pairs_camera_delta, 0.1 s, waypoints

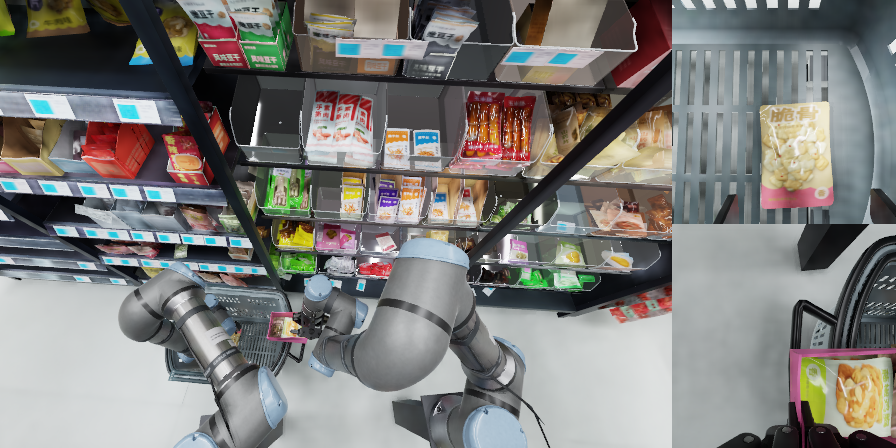R -101 379 1022, -17 64 75, -98 -14 -11, 5. L -544 544 1386, -2 69 72, -100 -4 1, 88. Camera 1622, 1 -52 -86

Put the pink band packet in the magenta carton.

R: position x=+0 y=+0 z=+0 rotation rx=-0.1 ry=-0.4 rz=+0.2 grip=-5 | L: position x=+1 y=+6 z=+6 rotation rx=-0.2 ry=-0.2 rz=-0.2
